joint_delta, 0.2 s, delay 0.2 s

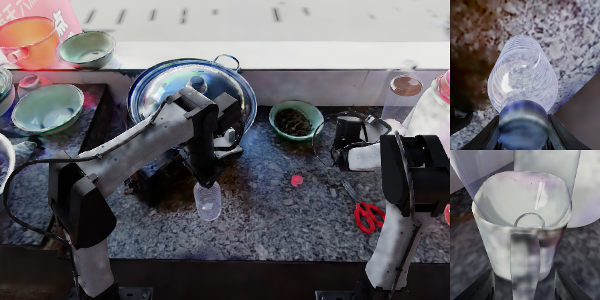R joints 0 116 57 23 52 28, 458 -442 77, 50 -79 -36, -84 -54 3, 44. L joints -43 108 105 -87 0 9, 255 74 181, 0 -1 -100, -79 -62 1, 34. Camera -116 9 791, 60 2 -80, 2 -100 -1

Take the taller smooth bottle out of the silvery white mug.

R493501499522481487490 L500500500500500500491
